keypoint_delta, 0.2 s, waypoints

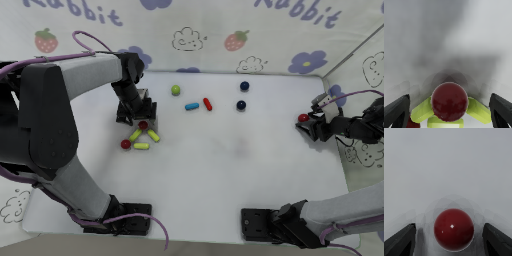R 389 581 231, -39 77 50, 79 1 62, 60. L -187 575 226, 2 98 -22, 100 -1 7, 74. Camera 606, -2 94 33, 100 2 0

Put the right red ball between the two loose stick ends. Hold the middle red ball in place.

R502503502498500499505498504 L500504496496500501506500500
